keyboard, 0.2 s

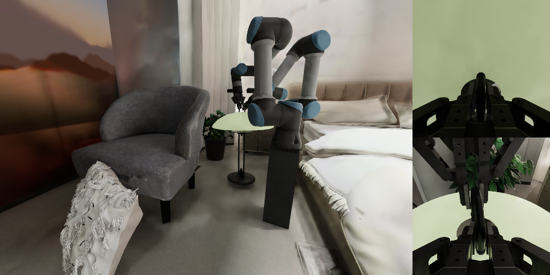R 297 96 1298, -29 50 81, 94 0 34, 11. L 266 87 1354, 12 97 -23, 87 1 49, 11. Camera 664, 0 24 97, 100 0 0

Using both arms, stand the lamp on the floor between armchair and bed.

R> f1 s1 x11 L> a1 f2 s1 x11
